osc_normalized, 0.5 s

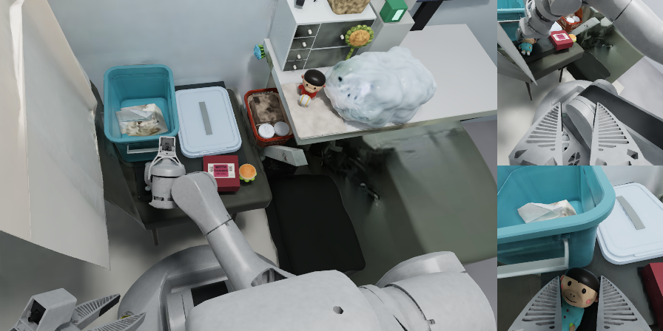R 527 55 30, 56 0 -83, -17 -98 -11, 68. L 131 174 225, 26 -62 -74, -68 -66 32, 61. Camera 37 58 982, 41 -23 -88, -25 -96 14

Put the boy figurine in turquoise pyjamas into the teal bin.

[-0.132, -0.025, 0.290, -0.123, -0.029, 0.293, -0.04, 0.000, 0.000, 0.000, 0.000, 0.000, 0.000, -0.01]
